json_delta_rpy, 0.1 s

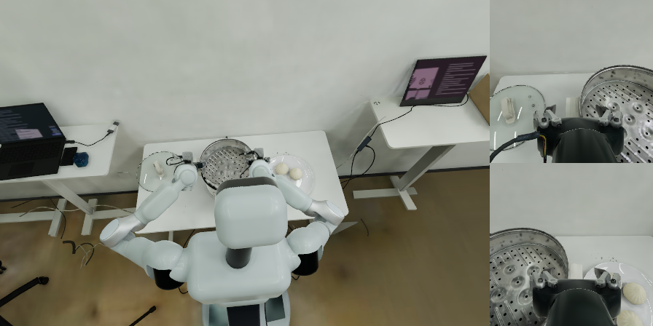R 564 -138 251, 69 -4 -72, -6 -100 0, 84. L 580 178 247, 69 -4 -72, -6 -100 -1, 82. Camera -189 -23 1461, 52 -4 -86, -9 -100 -2

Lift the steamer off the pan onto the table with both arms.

{"right": {"position": {"x": 1.4, "y": -1.0, "z": -10.1}, "rotation": {"roll": -0.2, "pitch": -0.1, "yaw": -0.1}, "grip": 0.91}, "left": {"position": {"x": 4.5, "y": 2.0, "z": -9.1}, "rotation": {"roll": 0.2, "pitch": -0.1, "yaw": 0.0}, "grip": 0.92}}
